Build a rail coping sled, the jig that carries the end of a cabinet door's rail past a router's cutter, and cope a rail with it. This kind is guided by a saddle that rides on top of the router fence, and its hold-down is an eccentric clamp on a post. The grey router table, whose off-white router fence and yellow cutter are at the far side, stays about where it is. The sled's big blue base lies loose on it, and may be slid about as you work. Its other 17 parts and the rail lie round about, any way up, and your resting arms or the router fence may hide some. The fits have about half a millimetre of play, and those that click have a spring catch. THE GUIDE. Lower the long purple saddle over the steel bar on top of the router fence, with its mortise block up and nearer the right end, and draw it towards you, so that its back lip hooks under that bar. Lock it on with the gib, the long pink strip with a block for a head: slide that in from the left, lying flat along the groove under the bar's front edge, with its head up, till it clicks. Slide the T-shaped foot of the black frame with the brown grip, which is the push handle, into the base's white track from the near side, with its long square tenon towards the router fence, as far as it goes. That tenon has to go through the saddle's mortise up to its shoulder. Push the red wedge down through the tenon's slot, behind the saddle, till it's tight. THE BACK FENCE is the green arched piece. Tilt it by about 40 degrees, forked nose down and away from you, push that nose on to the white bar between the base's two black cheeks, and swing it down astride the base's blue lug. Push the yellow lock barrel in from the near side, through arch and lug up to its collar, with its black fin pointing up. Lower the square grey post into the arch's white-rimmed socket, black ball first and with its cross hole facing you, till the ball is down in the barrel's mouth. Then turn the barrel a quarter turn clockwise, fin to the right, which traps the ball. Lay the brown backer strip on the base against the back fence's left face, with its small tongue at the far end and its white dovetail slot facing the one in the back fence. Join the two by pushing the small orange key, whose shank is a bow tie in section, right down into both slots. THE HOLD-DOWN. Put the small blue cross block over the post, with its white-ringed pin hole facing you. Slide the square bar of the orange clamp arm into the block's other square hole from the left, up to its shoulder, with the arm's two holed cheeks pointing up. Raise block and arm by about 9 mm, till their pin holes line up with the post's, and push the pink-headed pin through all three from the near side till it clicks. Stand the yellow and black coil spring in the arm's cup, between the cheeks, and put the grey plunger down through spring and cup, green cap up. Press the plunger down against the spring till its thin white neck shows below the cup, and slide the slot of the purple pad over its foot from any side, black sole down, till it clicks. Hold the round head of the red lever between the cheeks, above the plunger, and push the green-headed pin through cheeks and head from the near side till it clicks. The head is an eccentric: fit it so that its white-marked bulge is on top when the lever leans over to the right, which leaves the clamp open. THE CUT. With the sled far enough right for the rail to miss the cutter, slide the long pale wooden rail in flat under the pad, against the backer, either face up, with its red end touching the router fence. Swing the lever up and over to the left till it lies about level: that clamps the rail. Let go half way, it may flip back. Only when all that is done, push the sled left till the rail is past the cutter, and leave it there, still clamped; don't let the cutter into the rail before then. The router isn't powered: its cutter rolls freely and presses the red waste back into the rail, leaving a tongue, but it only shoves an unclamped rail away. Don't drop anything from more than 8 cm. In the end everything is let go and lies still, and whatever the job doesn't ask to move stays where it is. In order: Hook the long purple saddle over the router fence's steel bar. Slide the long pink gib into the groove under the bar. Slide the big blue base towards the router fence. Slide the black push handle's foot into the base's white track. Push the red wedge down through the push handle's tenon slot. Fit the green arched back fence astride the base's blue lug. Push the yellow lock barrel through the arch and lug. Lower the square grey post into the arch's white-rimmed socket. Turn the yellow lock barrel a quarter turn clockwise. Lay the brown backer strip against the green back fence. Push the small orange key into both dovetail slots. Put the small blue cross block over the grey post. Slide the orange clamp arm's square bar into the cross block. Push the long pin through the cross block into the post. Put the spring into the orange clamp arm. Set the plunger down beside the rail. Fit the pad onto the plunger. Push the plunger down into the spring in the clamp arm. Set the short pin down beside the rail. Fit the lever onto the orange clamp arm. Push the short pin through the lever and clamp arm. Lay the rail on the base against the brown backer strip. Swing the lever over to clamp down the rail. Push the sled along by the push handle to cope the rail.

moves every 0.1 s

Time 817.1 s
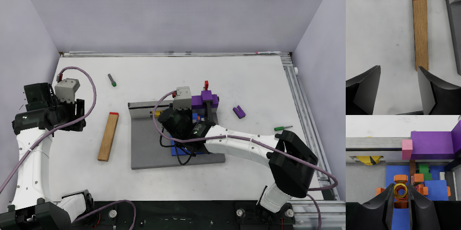C558 R506703373495547588600498507019 L417692360511577563598500482056

hold
hold
hold
hold
R501500499
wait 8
R500501499
R500503499
R500504500
R500504500
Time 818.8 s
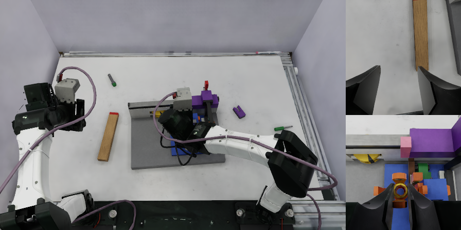C558 R506705373495548588600498507019 L417692360511577563598500482056

R499504501
R499506500
R499508500
R499510500
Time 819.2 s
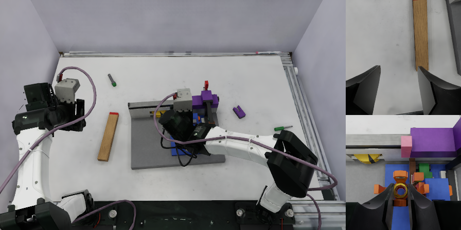C558 R506706373495547588600499507019 L417692360511577563598500482056

R500512500
R499513501
R499513501
R499513501
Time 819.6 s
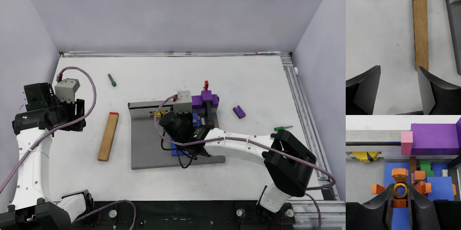C558 R506708373494547588600499507019 L417692360511577563598500482056

R500510501
R500508501
R500500500500500500490
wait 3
R500500500500500500514 L501501510499497500500
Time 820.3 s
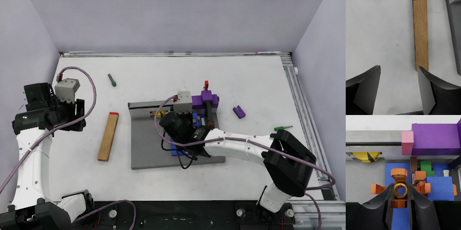C558 R506708373494547588600499507019 L417692360511577563598500482056

R500500500500500500511 L503502521499495500500
R500500500500500500510 L505505535498491500491
L506503546499489500491
L504499547501487501493
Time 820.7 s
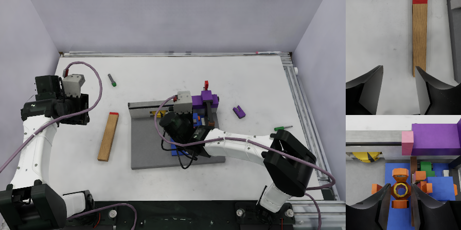C558 R506708373494547588600499507030 L420697368509581558599498487048

R500497494 L502498549503486501500
R501494489 L502499550503485502500
R501491483 L503500553503484502500
R503491485 L502499542504487502500
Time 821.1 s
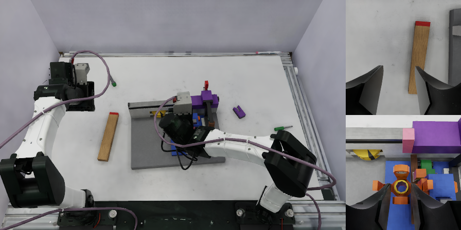C558 R505708371493547588600499508030 L421699381502583556600499498048

R504487481 L502501541504487501500
R507485480 L502501541504487501500
R508483477501503500500 L504501550505486502500
R508486481501503500500 L505502542504489502500
